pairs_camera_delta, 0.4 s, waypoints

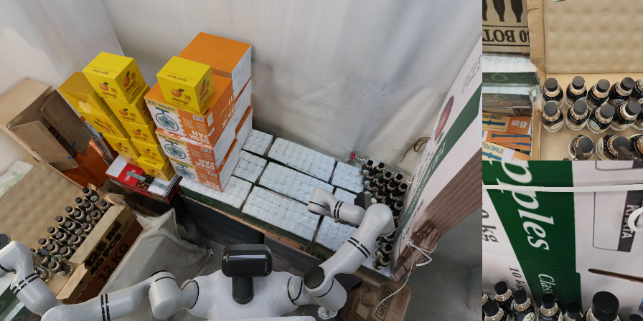R 529 272 1132, 83 40 39, -15 84 -53, 45. L -706 355 1031, -33 31 89, 48 -76 43, 46. Camera 1303, -2 -54 -84

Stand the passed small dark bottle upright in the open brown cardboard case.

R: position x=-49 y=-78 z=+49 rotation rx=-0.6 ry=-14.6 rz=-23.1 grip=-45 | L: position x=+93 y=-29 z=+13 rotation rx=-0.9 ry=+10.5 rz=+19.1 grip=+1
